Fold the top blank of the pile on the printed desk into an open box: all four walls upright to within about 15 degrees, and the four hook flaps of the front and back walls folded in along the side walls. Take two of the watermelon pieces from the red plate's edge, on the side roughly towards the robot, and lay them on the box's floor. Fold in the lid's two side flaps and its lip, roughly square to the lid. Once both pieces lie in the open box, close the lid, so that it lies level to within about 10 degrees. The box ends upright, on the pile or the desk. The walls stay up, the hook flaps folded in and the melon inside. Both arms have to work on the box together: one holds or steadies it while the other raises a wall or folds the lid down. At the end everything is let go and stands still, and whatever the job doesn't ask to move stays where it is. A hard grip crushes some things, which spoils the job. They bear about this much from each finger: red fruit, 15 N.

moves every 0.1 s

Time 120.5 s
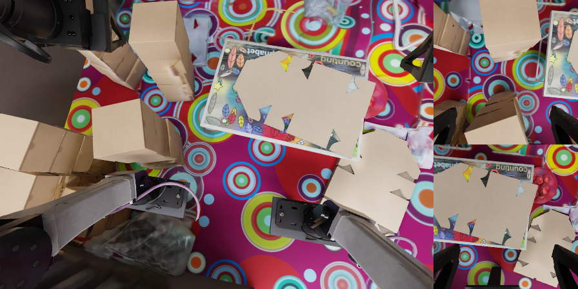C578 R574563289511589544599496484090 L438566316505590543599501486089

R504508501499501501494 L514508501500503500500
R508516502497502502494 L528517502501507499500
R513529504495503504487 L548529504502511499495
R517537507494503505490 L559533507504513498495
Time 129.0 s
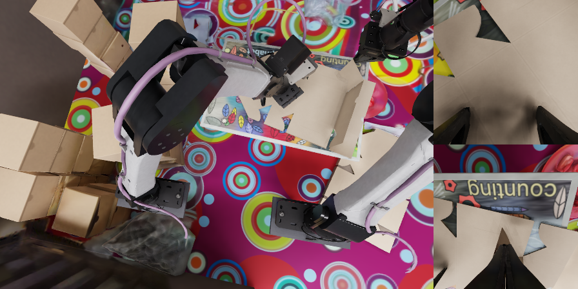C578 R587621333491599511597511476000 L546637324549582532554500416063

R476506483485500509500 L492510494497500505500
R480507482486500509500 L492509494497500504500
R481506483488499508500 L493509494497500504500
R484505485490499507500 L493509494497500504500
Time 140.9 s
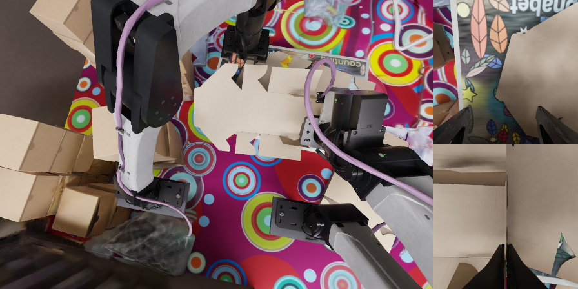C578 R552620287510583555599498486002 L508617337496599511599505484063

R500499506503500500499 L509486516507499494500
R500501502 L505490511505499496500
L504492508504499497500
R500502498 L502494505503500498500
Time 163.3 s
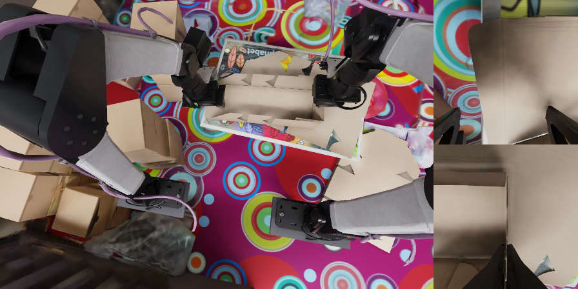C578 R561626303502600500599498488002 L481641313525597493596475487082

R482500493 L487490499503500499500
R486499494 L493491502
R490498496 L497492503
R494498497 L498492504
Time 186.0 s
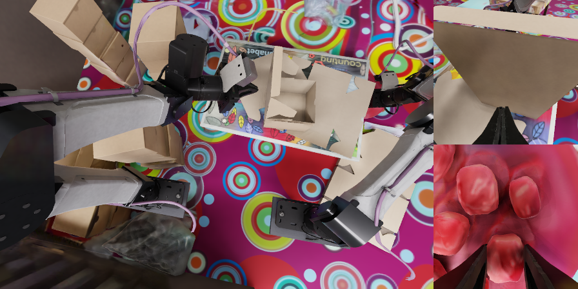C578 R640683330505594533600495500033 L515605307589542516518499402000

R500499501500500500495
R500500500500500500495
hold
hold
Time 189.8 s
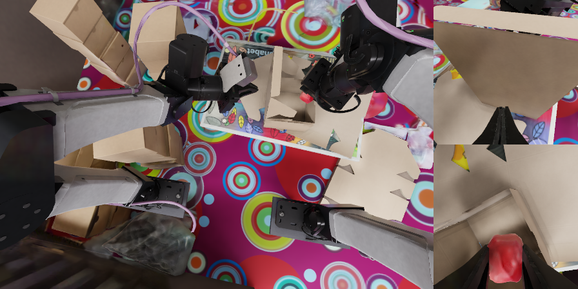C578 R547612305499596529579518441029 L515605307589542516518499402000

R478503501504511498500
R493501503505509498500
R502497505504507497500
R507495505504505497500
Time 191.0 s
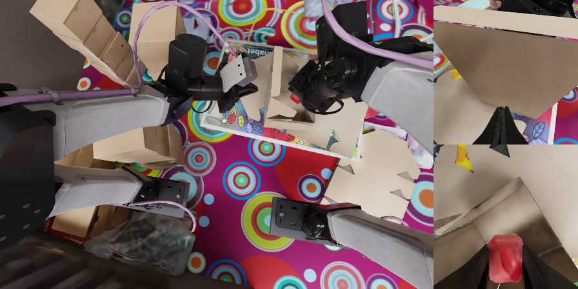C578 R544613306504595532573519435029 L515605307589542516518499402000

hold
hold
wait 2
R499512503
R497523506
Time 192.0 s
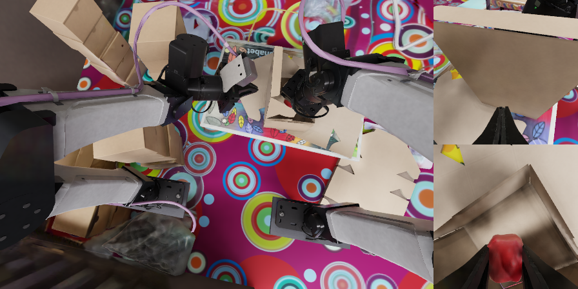C578 R542624308504595531574518436029 L515605307589542516518499402000

R495530512
R496526511
R497522508
R498519507
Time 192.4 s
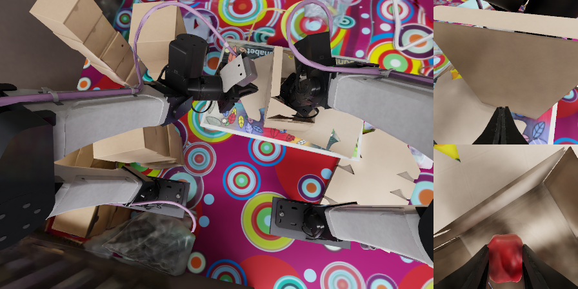C578 R541631311503594533574520436029 L515605307589542516518499402000

R500515504
R500511502
R501510499
R501510498
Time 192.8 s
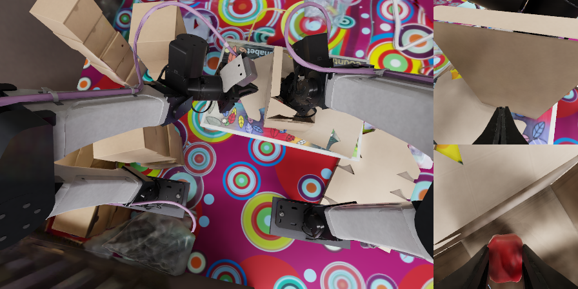C578 R541632312503594534574521436029 L515605307589542516518499402000

R501510497497501500500
R501510497497501500500
R501508497
R501505498
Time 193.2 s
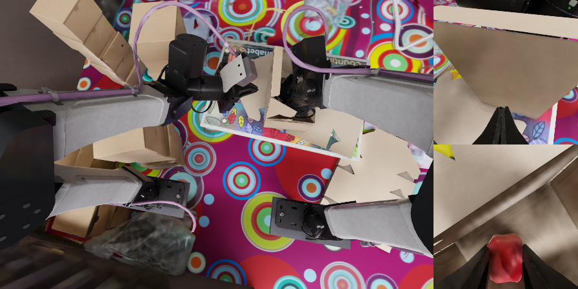C578 R541634311504595533574519435029 L515605307589542516518499402000

hold
hold
hold
R500501500500500500514
R500501500500500500511
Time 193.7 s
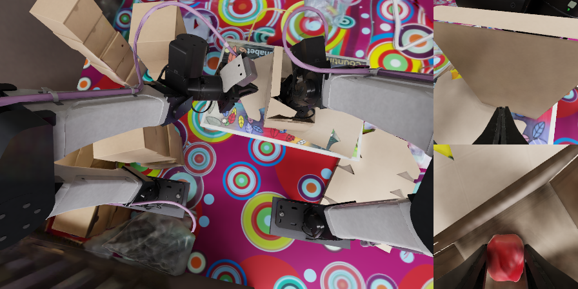C578 R541634311504595532574519435037 L515605307589542516518499402000

R500500499500500500506
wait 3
R502487498
R504475495
R507456491
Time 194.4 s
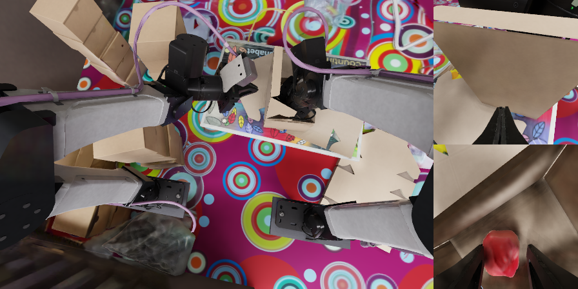C578 R541633309504595531574518435040 L515605307589542516518499402000

R508440490
R513431491502498500500
R517431488500496500500
R527454487497490499500
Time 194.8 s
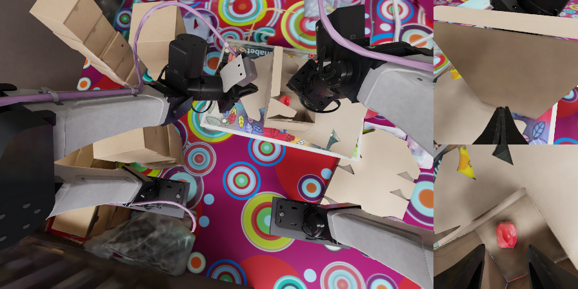C578 R546613309504593535573521435040 L515605307589542516518499402000

R534475487496485498500
R537493488495481498500
R536497492497478498500
R534496498499475499500
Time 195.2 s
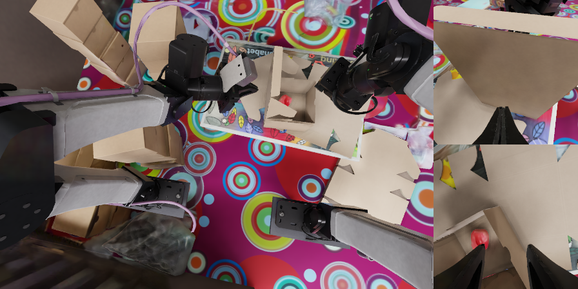C578 R561611305504595531579516441040 L515605307589542516518499402000

R533497502501474499500
R534498505501473499500
R534497506502473499500
R536496507502473499500
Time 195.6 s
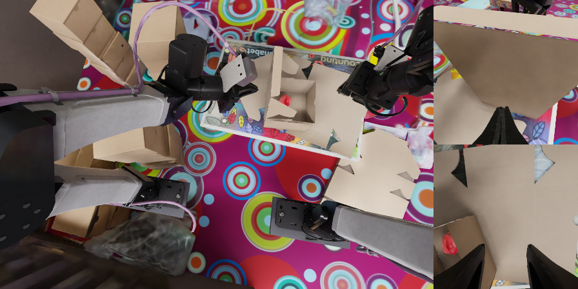C578 R575613305500596529589514456040 L515605307589542516518499402000

R537495506503473499500
R538496506502472499500
R538497505502472500500
R539497505502471500500
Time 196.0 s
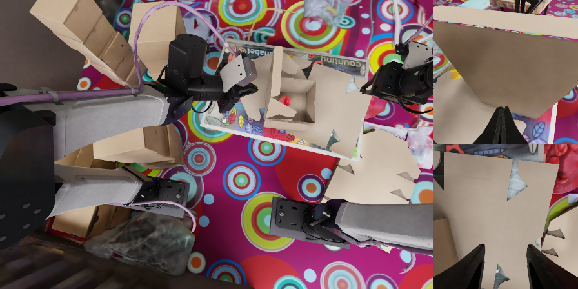C578 R591615306496596528596511474040 L515605307589542516518499402000

R539498504502471500500
R541499503502471500500
R541501503502470500500
R543506503502470500500
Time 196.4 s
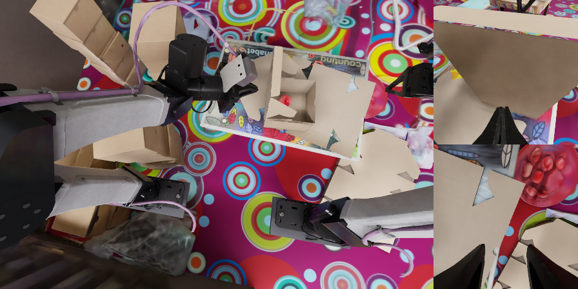C578 R609617307493596527600508496040 L515605307589542516518499402000

R543510504502469501500
R542520505501469501500
R541527507501469501500
R535537509501470502500
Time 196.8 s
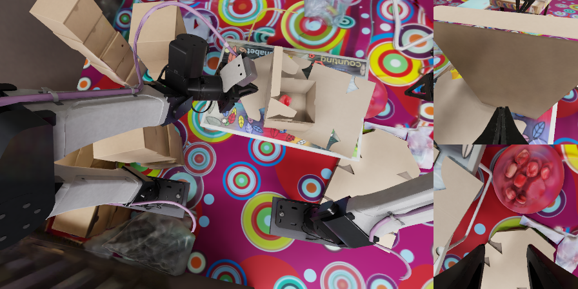C578 R628626309490597524598505521040 L515605307589542516518499402000

R532544511501471502500
R525548512501473503500
R521549511501476503500
R511555512500479503500
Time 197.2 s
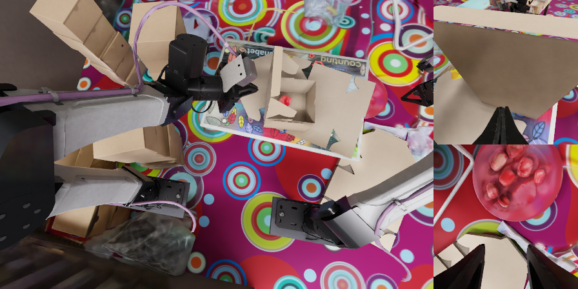C578 R640644315486597521590503543040 L515605307589542516518499402000

R503561512500482503500
R489562511500487503500
R480561510500491503500
R479546512501494502500
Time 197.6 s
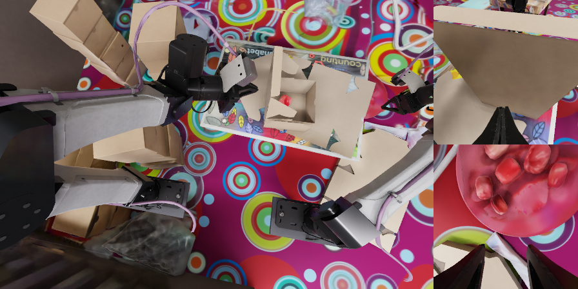C578 R639664317483597518586506551040 L515605307589542516518499402000

R483534514502495501500
R490520510502497501500
R493511503
R494506500501499503500
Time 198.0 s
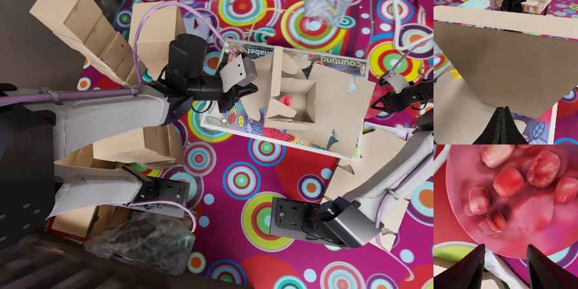C578 R637670320484597519584503554040 L515605307589542516518499402000

R493504498500499504500
R492503498500499504500
R492503498499499504500
R492503498499499504500
R493503498499499504500
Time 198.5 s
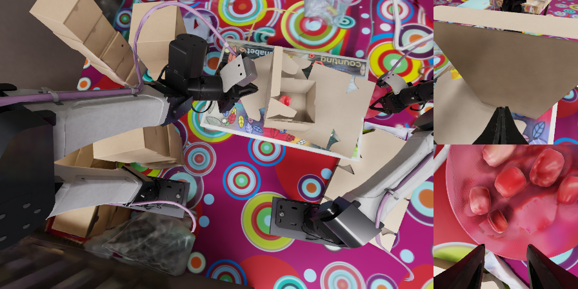C578 R636671320483597518584504554040 L515605307589542516518499402000

R495500499
R498497502
R500495503
R501496503
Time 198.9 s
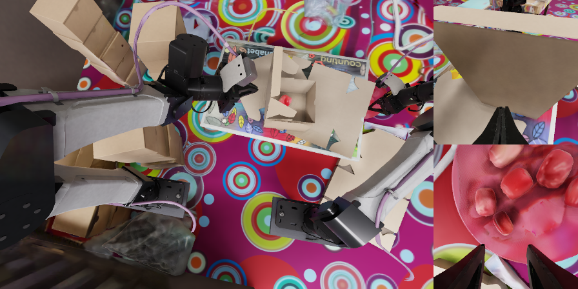C578 R635671320481596518583507555040 L515605307589542516518499402000

R501497501
hold
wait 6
R498507500502499503500
R496515500503498507500
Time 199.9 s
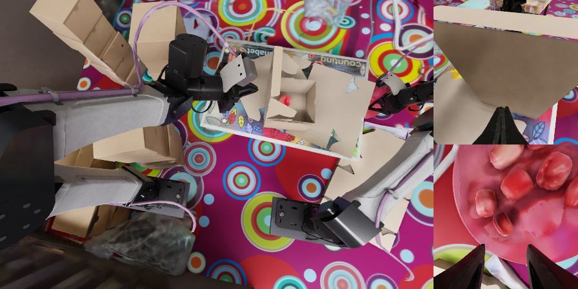C578 R635671320480596519583506556040 L515605307589542516518499402000

R494522501504498508500
R492528498503498509500
R487530495500499508500
R488527498500500505500
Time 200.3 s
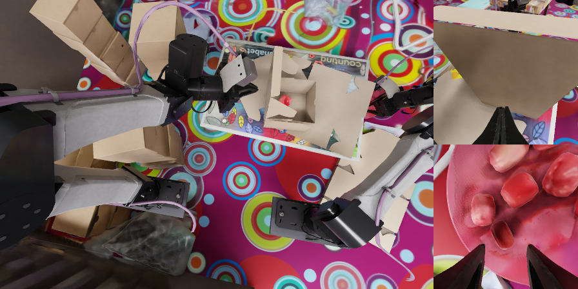C578 R634678321473594522581510557040 L515605307589542516518499402000

R491521501500500503500
R494518503
R495516501
R496513501
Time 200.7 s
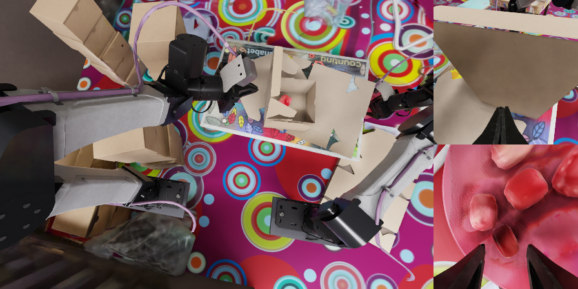C578 R633681320472594522581511557040 L515605307589542516518499402000

R496509502
R496509502
R496509501
R496509501
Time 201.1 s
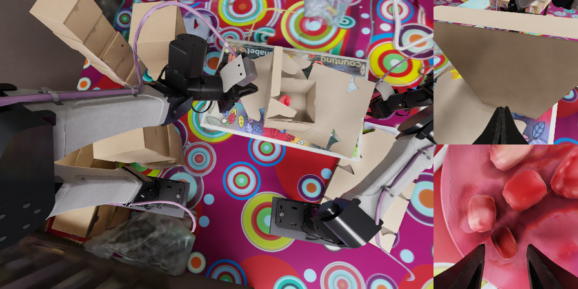C578 R633681321472593522581510557040 L515605307589542516518499402000

R496508500
R497507499
R498504499
hold
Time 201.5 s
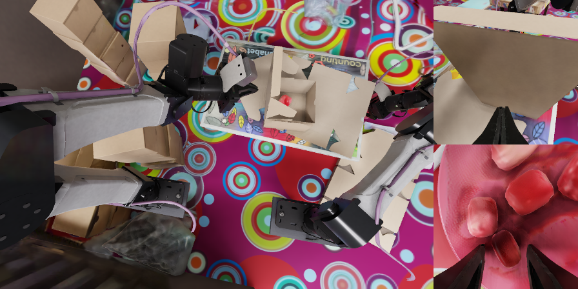C578 R632683321472593522581511558040 L515605307589542516518499402000

hold
hold
hold
R500501500499500500495
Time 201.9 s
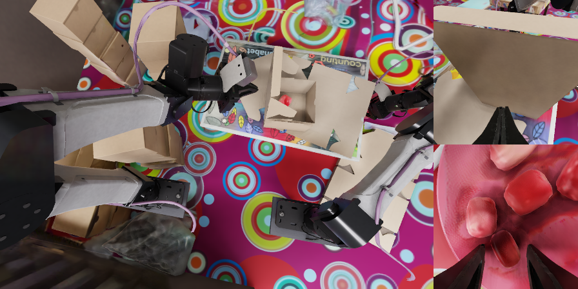C578 R632683321472593522581511557039 L515605307589542516518499402000

R499502501499500500495
R499502501500500500495
R499501500499500500495
R499500499499500500495
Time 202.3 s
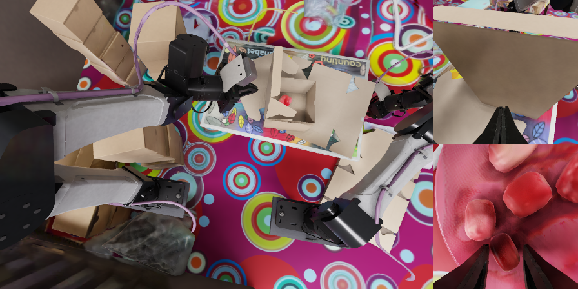C578 R632683321472593523581511557031 L515605307589542516518499402000

R500500499499500500495
R500500499499500500495
R500500499499500500495
hold
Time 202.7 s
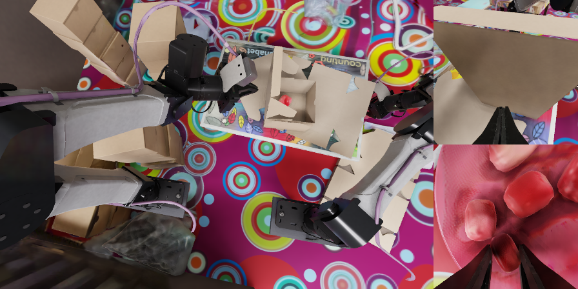C578 R631684321472593522581511557025 L515605307589542516518499402000

hold
hold
hold
hold
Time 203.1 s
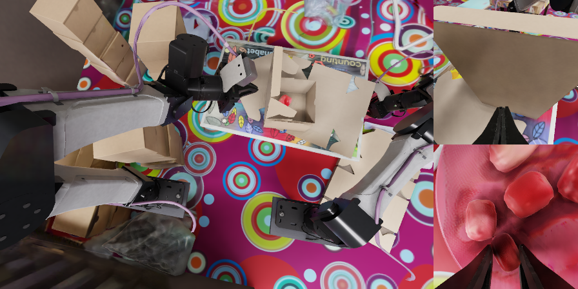C578 R631683321471593522581511557024 L515605307589542516518499402000

R500500500500500500495
R501500500500500500495
R500500500500500500495
R501500500500500500495
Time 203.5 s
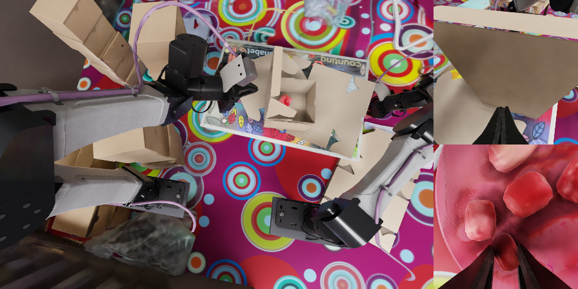C578 R632683321471593522581511557021 L515605307589542516518499402000

R500500499500500500495
R500500499500500500508
R500490499
R500480499
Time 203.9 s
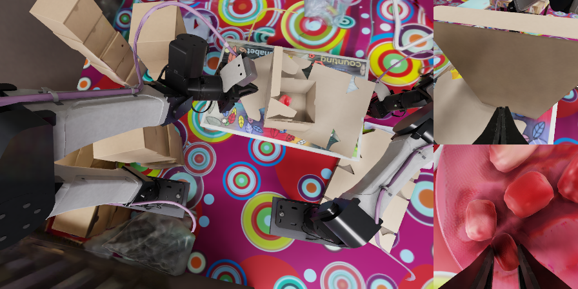C578 R631684321471593522581512557022 L515605307589542516518499402000

R506461497501500499500
R513441495502500497500
R525419494504500495500
R535404494507500493500
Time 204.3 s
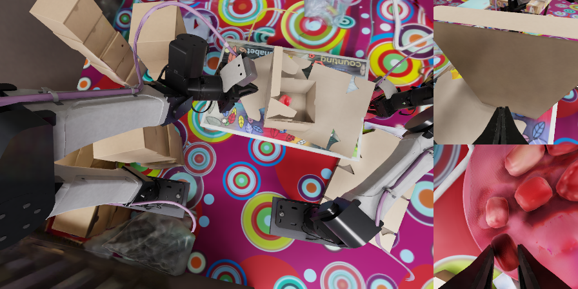C578 R632672319470593521581514556022 L515605307589542516518499402000

R531398489506502493500
R519399483503504494500
R496406482499508495500
R479412482497511497500
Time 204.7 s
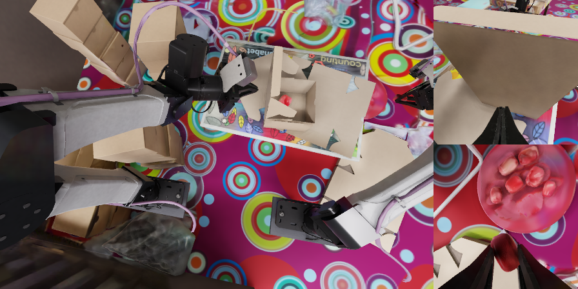C578 R637645314476594524585508551022 L515605307589542516518499402000

R464419483495516498500
R460422487494519497500
R452431487494522496500
R448438488494524495500
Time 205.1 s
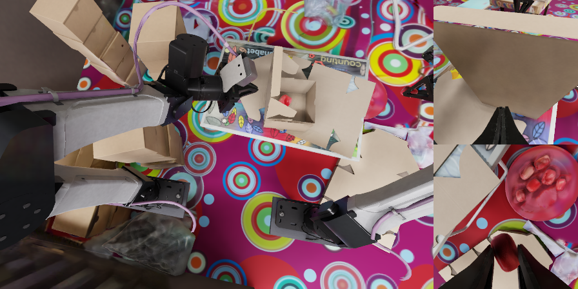C578 R621624309480596519592512536021 L515605307589542516518499402000

R444451488494524494500
R446461491495525493500
R448473494496525492500
R449480495497525492500
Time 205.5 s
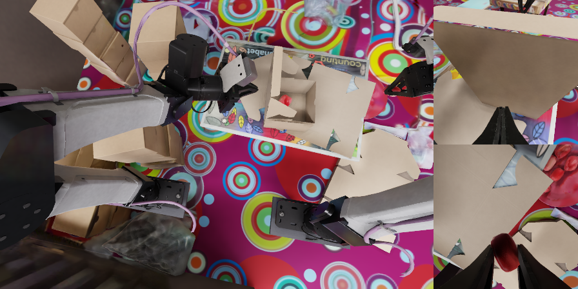C578 R599613305487598512598511517021 L515605307589542516518499402000

R452484496499524492500
R454486498500523491500
R456486499501523491500
R457487499501523491500
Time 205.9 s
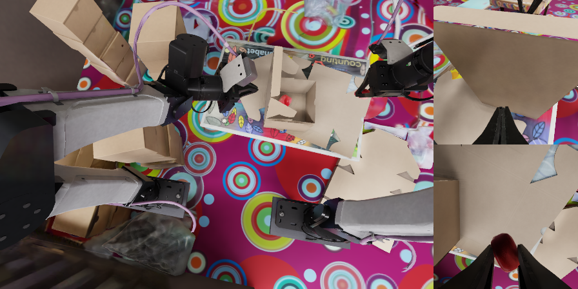C578 R580611303494600507600506500021 L515605307589542516518499402000

R458488499501523492500
R458489498501523493500
R459489497501522493500
R459489495501522493500
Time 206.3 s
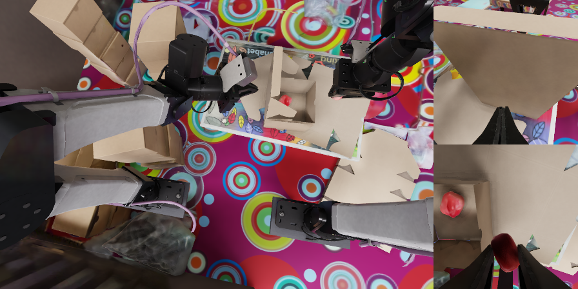C578 R563610302500600504599501485021 L515605307589542516518499402000

R459492494501521494500
R460495493501520495500
R468501494502516496500
R477505496502512497500
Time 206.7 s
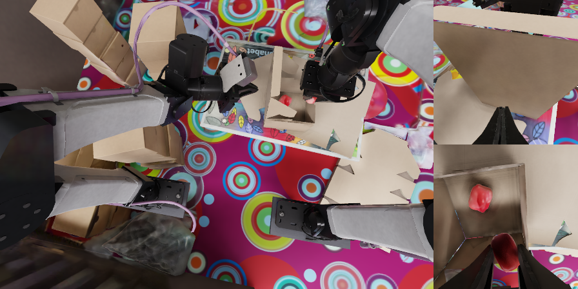C578 R547611300504600500596497473021 L515605307589542516518499402000

R490504499503509497500
R499500503505507497500
R504498505505505498500
R505498505505503498500
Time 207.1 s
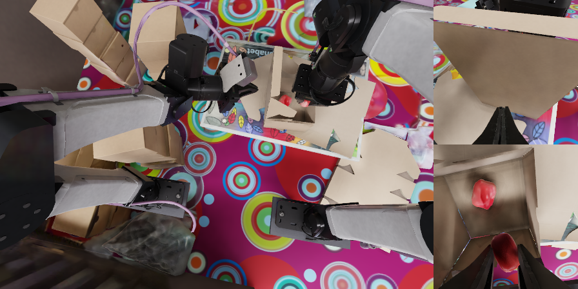C578 R545612299505600499594495467021 L515605307589542516518499402000

R504498505505502498500
R504498505505501498500
R504497504504501498500
R503495503504500499500
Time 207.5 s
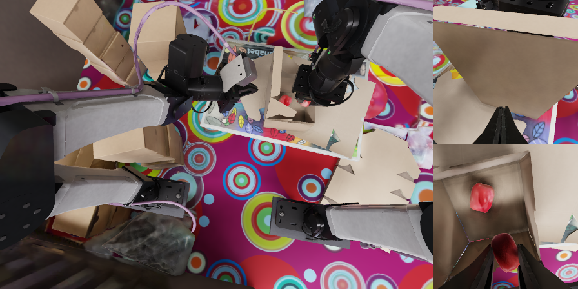C578 R546612300506600501594495466021 L515605307589542516518499402000

R501495502503500500500
R500496501
hold
hold
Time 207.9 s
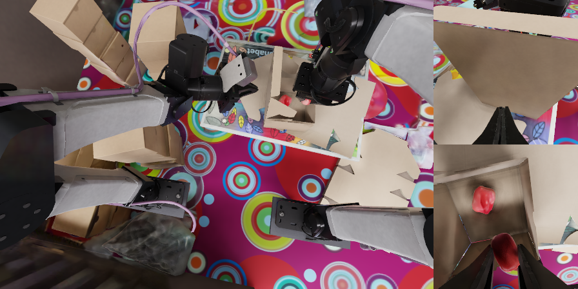C578 R546611301506600504594495466021 L515605307589542516518499402000

hold
R499511499
R498522498
R497533497500500500500
R496536500
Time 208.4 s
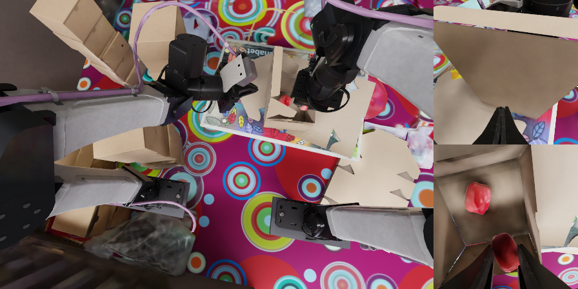C578 R546617298506600502594495466021 L515605307589542516518499402000

R495536504
R494535507
R495533507
R495528506
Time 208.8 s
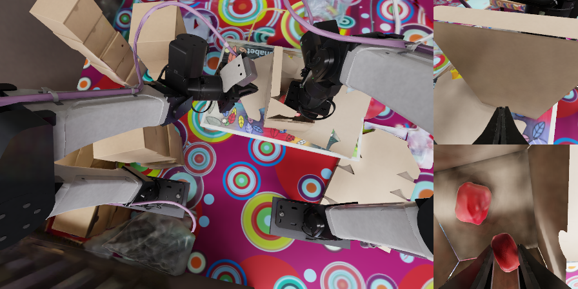C578 R545626298506600504594495466021 L515605307589542516518499402000

R496523505
R497519504
R498515502
R498511501
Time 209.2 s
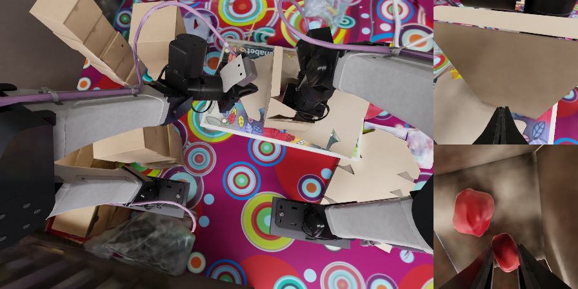C578 R544630300506600505594496466021 L515605307589542516518499402000

R498509500
R499508499
R499508498
R499508497
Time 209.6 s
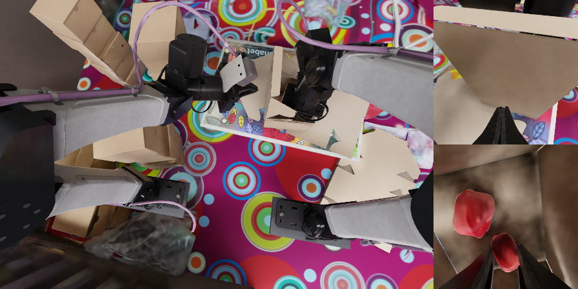C578 R544631300506600505594496466021 L515605307589542516518499402000

R499507498
R500504499
hold
hold
